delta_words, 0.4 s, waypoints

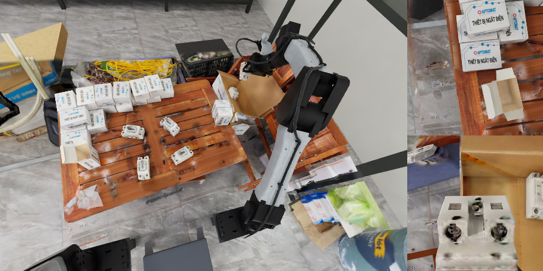R 265 495 578, -35 81 47, 94 31 16, 30. L -328 278 154, -11 88 47, 97 -1 24, 98. Camera 583, 13 88 45, 99 -15 0

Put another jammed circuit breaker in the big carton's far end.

R left 3 down 128 away 40 cw 1 tipleft 2 close 30 L tipaway 0 open 1
